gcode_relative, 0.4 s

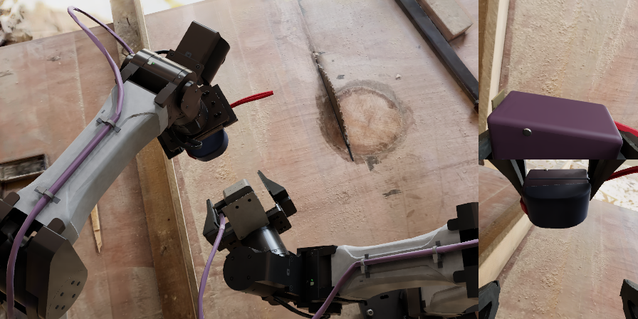R 221 -30 138, 94 18 -29, 25 -94 23, 90. L 332 8 163, 19 -16 -97, 26 -94 21, 70. Camera -33 20 895, 38 -8 -92, -21 -98 0

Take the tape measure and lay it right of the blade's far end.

T2 G91 G1 X0.2 Y-0.1 Z1.1 A0.0 B0.0 C0.0 S29.4
